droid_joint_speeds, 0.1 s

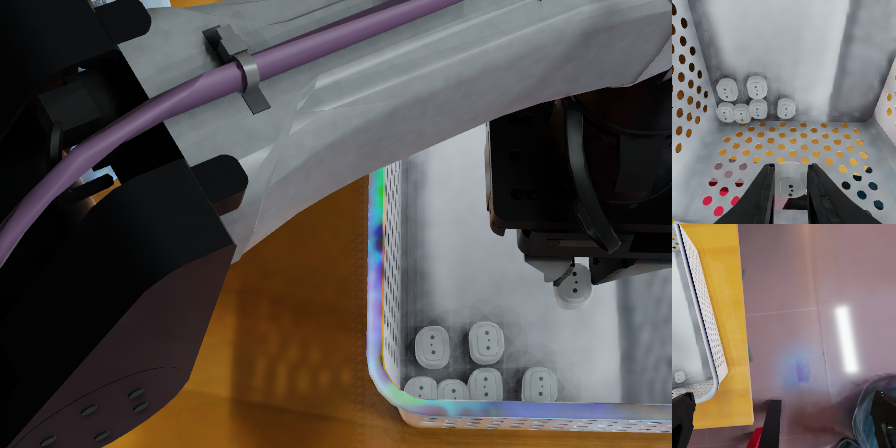R joints -12 75 90 -79 -6 -12, 273 -270 300, 45 1 -89, 2 -100 0, 90. L joints -43 122 108 -82 9 -58, 265 -54 121, -19 -4 -98, 27 -96 -2, 16. Camera 25 -6 770, 33 10 -94, 29 -96 0

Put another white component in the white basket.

[0.00, 0.00, 0.00, 0.00, 0.00, 0.00, 0.00, -0.02, 0.10, -0.59, 0.61, 0.01, -0.04, 0.87]
